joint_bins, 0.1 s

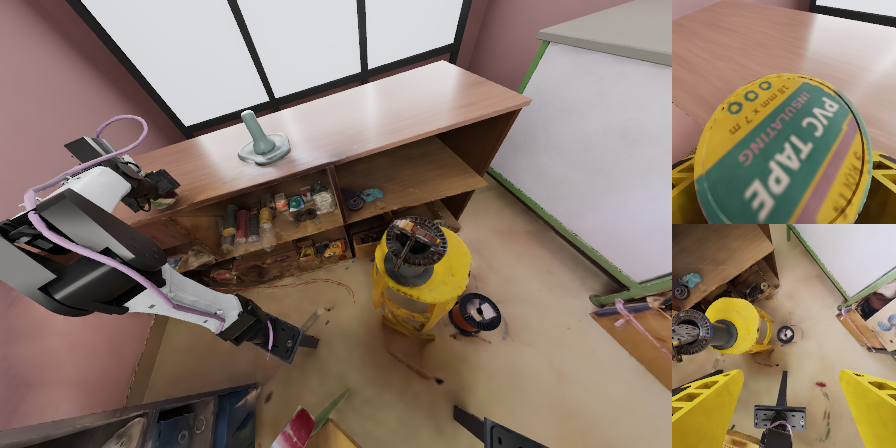R joints -13 78 98 -83 -7 -12, 277 -351 410, 46 2 -89, 2 -100 -1, 94. L joints 62 94 82 -25 -5 -3, 210 741 353, 29 75 -60, 93 -37 -1, 78. Camera 55 5 661, 48 36 -80, 37 -91 -18

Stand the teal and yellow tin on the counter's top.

128 128 128 128 128 128 255 128 132 124 136 128 128 101
